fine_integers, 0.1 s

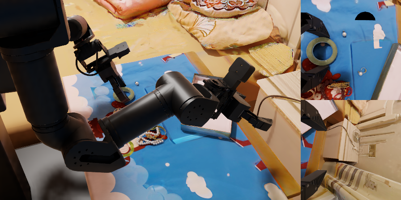R 586 -219 182, 80 16 -57, 18 -98 -2, 108. L 280 182 8, 41 -4 -91, -11 -99 -1, 84. Camera 37 -816 904, 24 70 -67, 94 -33 0
58627,-21859,18171,-26925,-2315,-14001,10780,28022,18162,792,30491,-1691,6602,8361

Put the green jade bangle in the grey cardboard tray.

58627,-21859,18171,-26925,-2315,-14001,10780,28161,18030,3080,30451,-1728,6593,7234
